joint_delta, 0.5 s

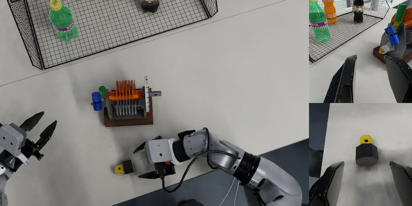R joints -42 -39 46 -9 29 22 47, 228 33 39, -4 87 -50, 100 5 0, 55. L joints -21 72 -21 22 -68 -9 -50, 347 224 126, 70 -69 -18, -70 -72 1, 33. Camera 87 22 917, 31 -5 -95, -17 -99 0

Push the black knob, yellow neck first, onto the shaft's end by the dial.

R500501501500496501500501 L510509506498501502510499
